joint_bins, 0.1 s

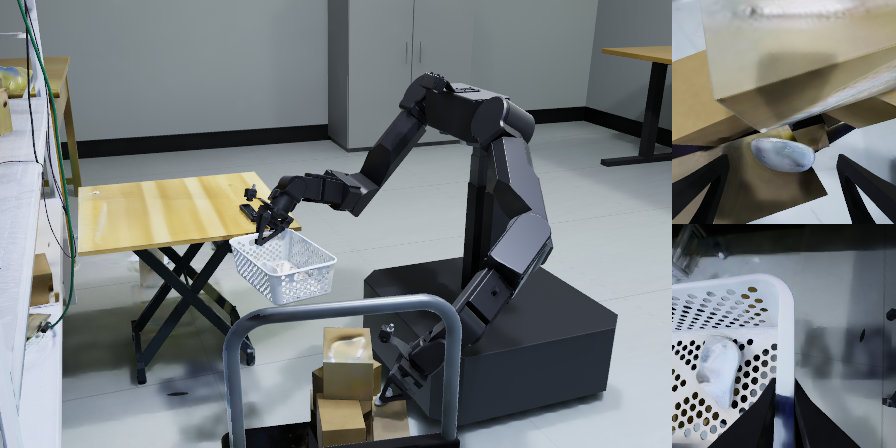R joints -42 -1 38 -76 -29 -31 63, 592 19 532, 62 30 -73, 19 -95 -23, 11. L joints 30 -52 -31 36 22 -58 -2, 440 516 361, 52 -39 -76, -61 -79 -1, 85. Camera 987 1689 1200, -32 -88 -34, -94 34 0

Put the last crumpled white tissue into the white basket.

128 128 128 128 128 128 128 0 132 132 125 121 122 129 133 219
